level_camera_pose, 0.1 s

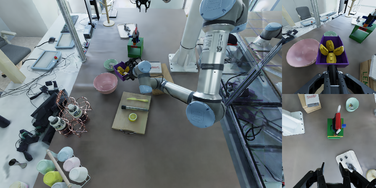R 25 661 1472, 0 100 0, -99 0 16, 54. L -83 853 788, -37 80 47, 78 -1 62, 23. Camera 1000, 1 81 59, 100 -1 0
R506665618500600500401500516054 L479713447463580547578499562023

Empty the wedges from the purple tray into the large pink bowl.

L481712427449581530550499586000
